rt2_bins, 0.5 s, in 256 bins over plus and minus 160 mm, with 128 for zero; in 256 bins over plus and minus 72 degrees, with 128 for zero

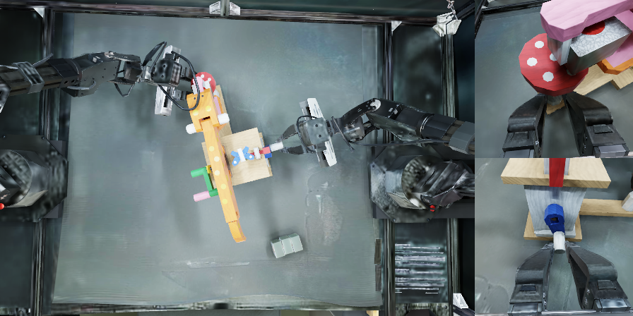R 83 -138 83, -25 75 -61, 95 31 0, 13. L 210 41 61, -12 -90 -43, -99 15 -4, 16. Camera 10 10 846, 5 -6 -100, 1 -100 6

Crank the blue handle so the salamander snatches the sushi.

0 129 128 128 128 128 128 255 128 129 128 128 128 128 255
